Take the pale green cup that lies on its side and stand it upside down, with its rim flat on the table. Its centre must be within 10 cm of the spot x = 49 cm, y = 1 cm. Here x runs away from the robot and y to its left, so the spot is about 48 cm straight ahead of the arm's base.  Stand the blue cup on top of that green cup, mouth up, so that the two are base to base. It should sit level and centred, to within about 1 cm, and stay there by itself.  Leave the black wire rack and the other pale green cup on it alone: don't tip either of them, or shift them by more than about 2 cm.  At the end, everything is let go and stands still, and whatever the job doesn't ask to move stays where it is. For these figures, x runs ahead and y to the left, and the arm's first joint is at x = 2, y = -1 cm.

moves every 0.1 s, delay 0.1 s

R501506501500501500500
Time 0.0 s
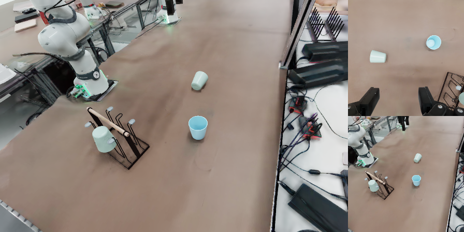C548 R495551412504600500467502406063e381493453

R501512503500502501500
R503526505501507502500
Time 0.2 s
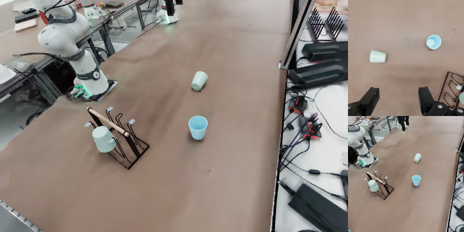C548 R495553412504600501466502406063e381494453

R504536506501511503500
R505546507502517505500
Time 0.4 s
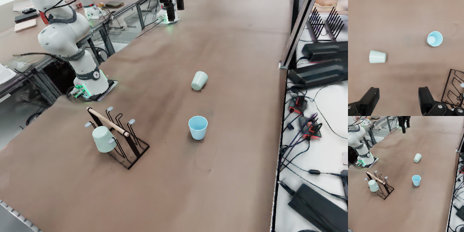C548 R496560413501600502458502409063e383494453

R505548508504521507500
R505546508506524508500
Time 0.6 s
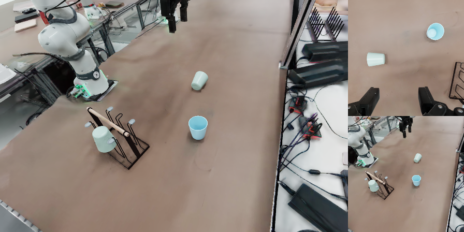C548 R496571415496600504444501417063e386495451

R505543507506526507500
R504539506507528507500
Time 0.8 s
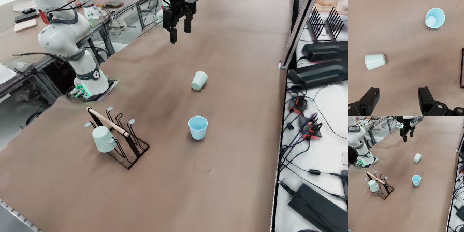C548 R497581417491599510428501430063e391497450

R503537507508529506500
R504536505510529505500
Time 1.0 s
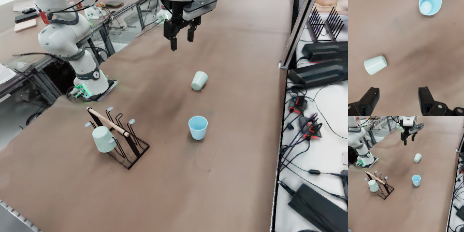C548 R498587418490598516418501443063e394498448

R504536506510528504500
R504537507511528503500
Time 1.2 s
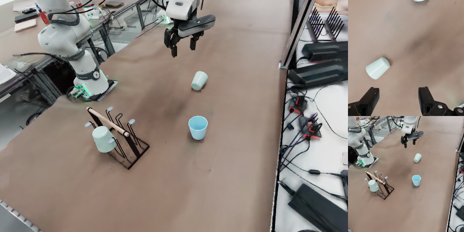C548 R498596420491596528406500467063e397500445

R505538508510529502500
R505539508510529501500
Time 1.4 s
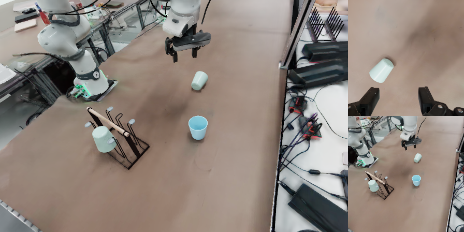C548 R499605421496593537401500489063e398501444

R506539509510528499500
R507542510510527498500
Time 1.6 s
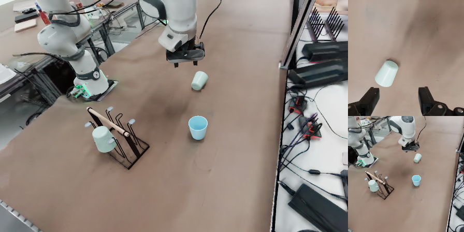C548 R500613423504590544400499510063e399501443

R507544511510526497500
R508547514508522497500
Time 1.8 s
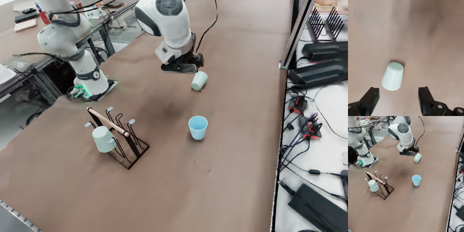C548 R502622425514586549404499529063e400502442

R510548515507520496500
R511541516504513497500
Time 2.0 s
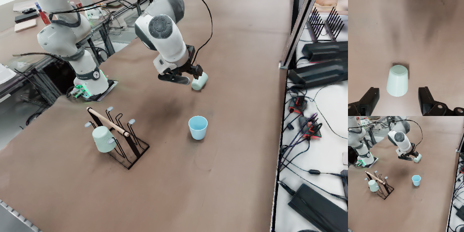C548 R503632428523583550410499543063e403504441

R510535515502507498500
R509520511501503499500
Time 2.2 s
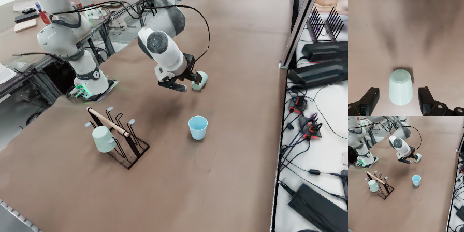C548 R505640432526582550412499548063e406506440

R507513507
R503504502
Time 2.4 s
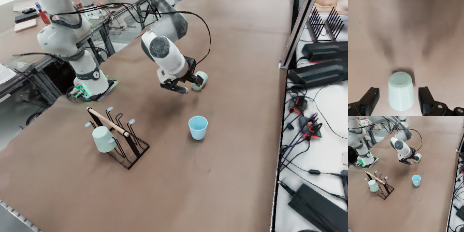C548 R506643433527582550413499548063e408507440

R502501500
hold
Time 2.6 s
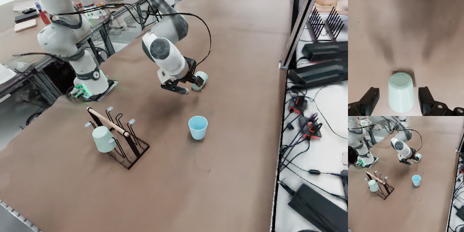C548 R506643434527582551412499548063e408507440

hold
R503504502
R505509505
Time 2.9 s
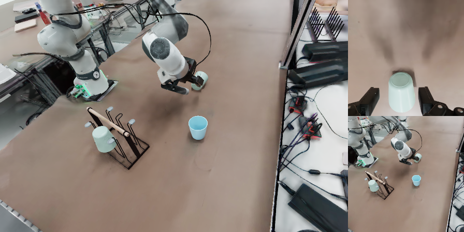C548 R506644434528582551413500548063e409508440

R508519511
R511525515
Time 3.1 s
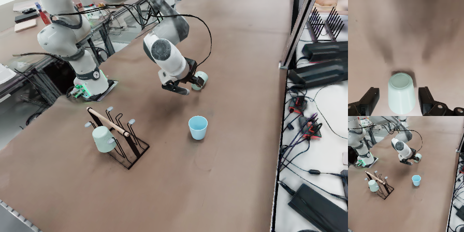C548 R507647436527582551412499548063e411509440

R511525515
R510522512
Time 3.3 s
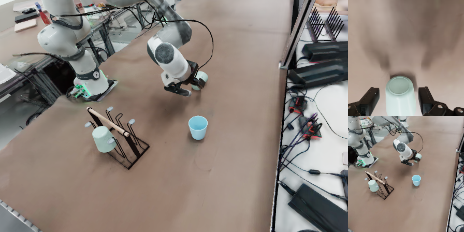C548 R510653440527582550412499548063e414512440

R507515508
R506513507
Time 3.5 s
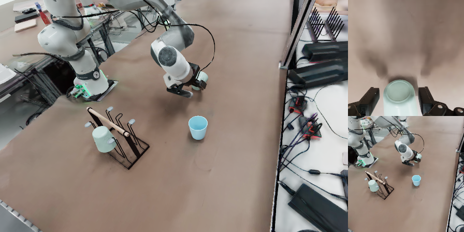C548 R511657442527582551413499548063e417514439

R504508505
R503505503
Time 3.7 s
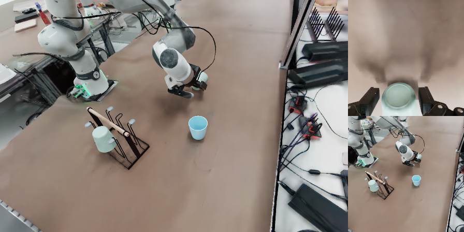C548 R512659443527582551413499548063e418515439

R502501500499500500460
R501500500500500500460
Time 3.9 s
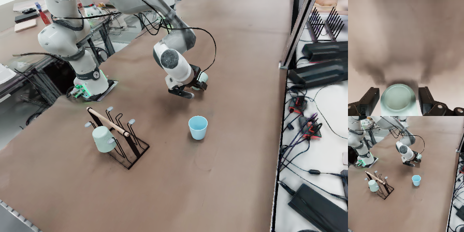C548 R512659443528582550413500548061e418516439

R501500500500500500460
R500501500500500500460
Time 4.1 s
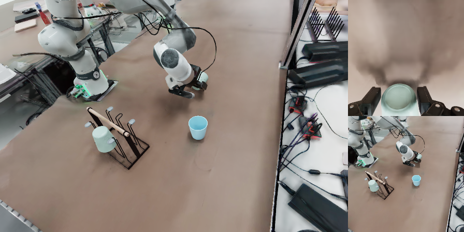C548 R512659443528582550413500548059e418516439

R500501500500500500460
R500501500500500500460
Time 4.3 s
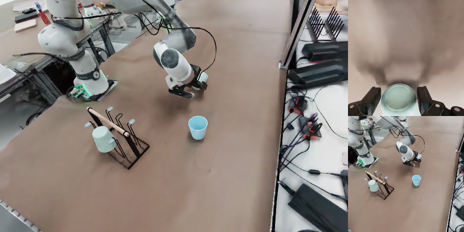C548 R512659443528582550413500548059e418516439

R499495499
R498488498
R494475495495501503490
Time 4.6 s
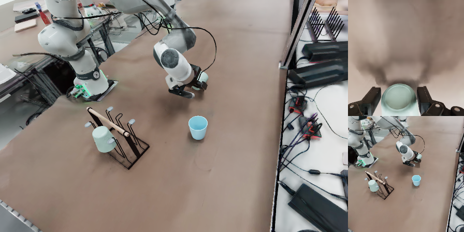C548 R512658443528582550413500549059e417515440

R490465493490503506490
R487464491484505510490
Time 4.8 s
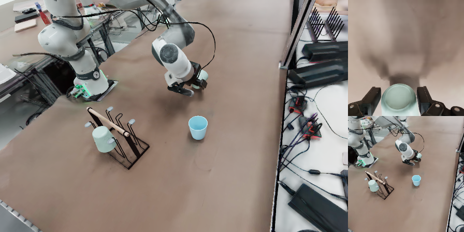C548 R511651440526586544414500550059e413510443

R484469490480506513490
R483477485478506515490
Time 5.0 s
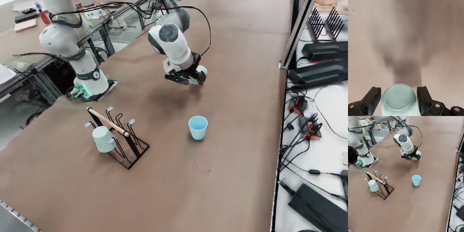C548 R508644439520593531416500554059e408505449

R484478485478507515490
R483481484478507517490
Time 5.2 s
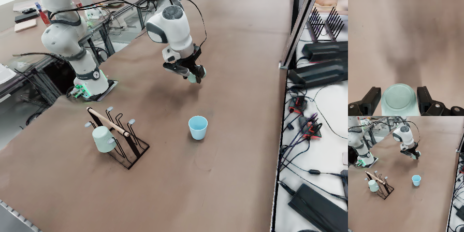C548 R505640436511598515418500558059e405503453

R482482482477507518490
R483482481475508520490
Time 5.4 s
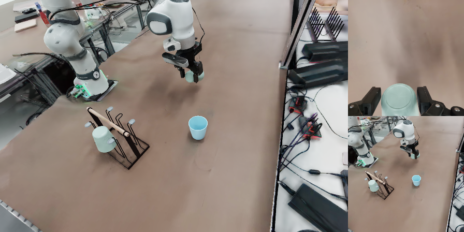C548 R502637434502600503421499561058e404502456

R482484480474509521490
R481486479474509523490
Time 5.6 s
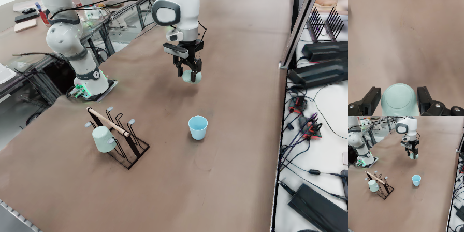C548 R497633429482597481425500567058e407504460

R482487478475509523490
R480489476477509524490
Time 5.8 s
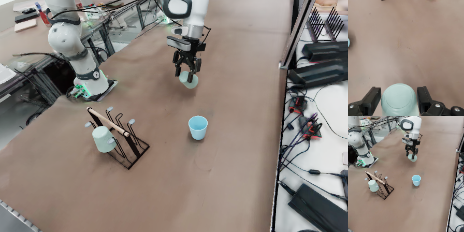C548 R492631425465587466430500571058e414509464

R479492476478508524490
R477499474481508523490
